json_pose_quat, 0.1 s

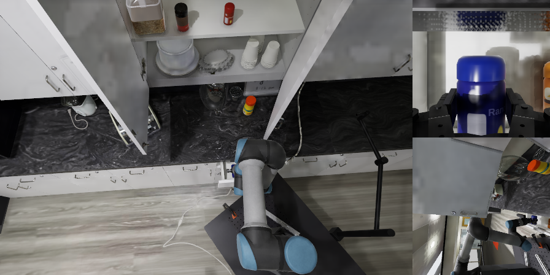R 459 -216 -76, 19 -13 -97, -57 -82 0, 43. Camera 242 220 1552, 31 -25 -92, -62 -78 0
{"arm": {"position": [0.459, -0.216, -0.076], "rotation": [0.034, 0.949, -0.295, 0.108], "gripper": 0.043}}

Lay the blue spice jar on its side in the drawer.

{"arm": {"position": [0.460, -0.217, -0.123], "rotation": [0.034, 0.949, -0.294, 0.108], "gripper": 0.025}}
